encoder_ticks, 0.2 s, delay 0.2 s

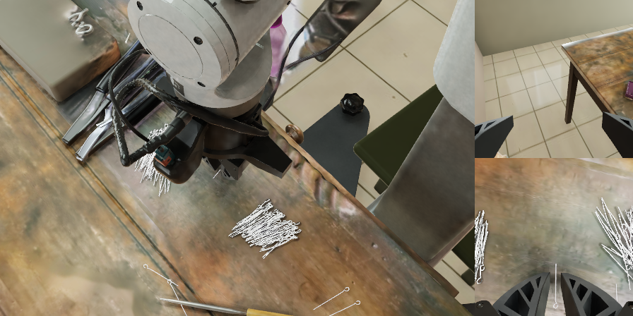R joints -5 -35 -44 -132 136 11 -60, 189 -170 13, 1 -2 -100, 21 -98 2, 9. L joints 130 -63 -167 -127 -15 48 -82, 254 423 289, 76 -30 -58, -37 -93 -1, 90. Camera 356 36 538, -30 -34 -89, -75 66 0
1995,1652,1550,547,3594,2178,1367,9,3530,1328,145,599,1873,2598,1111,90

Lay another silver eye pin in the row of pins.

1991,1643,1550,550,3595,2170,1362,0,3530,1328,145,599,1873,2598,1111,90
